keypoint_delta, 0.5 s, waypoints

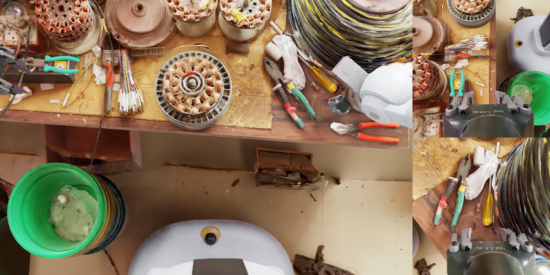R 308 1097 316, -2 95 30, 64 -22 74, 59. L -376 986 305, 31 95 -1, -3 0 -100, 44. Camera 1583, 0 98 19, 100 0 0

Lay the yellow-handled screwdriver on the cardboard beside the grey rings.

R499502514496501498506500501 L500500500500500496500500505
